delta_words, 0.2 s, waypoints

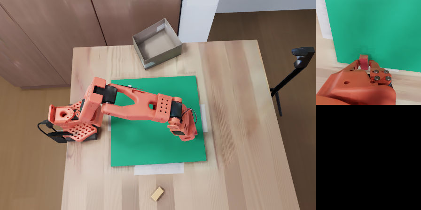R 81 618 162, 29 96 -5, -14 9 99, 15. Camera 664, 0 94 35, 100 0 0

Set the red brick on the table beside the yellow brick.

R left 7 near 21 cw 4 close 15
